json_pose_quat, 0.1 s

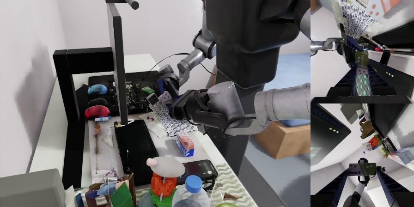R 270 48 155, 39 92 8, -50 29 -81, 83. L 269 66 163, 22 -87 -45, 83 41 -38, 30. Camera 500 722 574, -22 -83 -51, -97 25 1
{"right": {"position": [0.270, 0.048, 0.155], "rotation": [0.731, -0.591, 0.331, 0.077], "gripper": 0.083}, "left": {"position": [0.269, 0.066, 0.163], "rotation": [0.332, 0.365, 0.770, -0.405], "gripper": 0.030}}

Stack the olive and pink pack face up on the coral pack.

{"right": {"rotation": [0.731, -0.592, 0.330, 0.077], "gripper": 0.048}, "left": {"gripper": 0.000}}
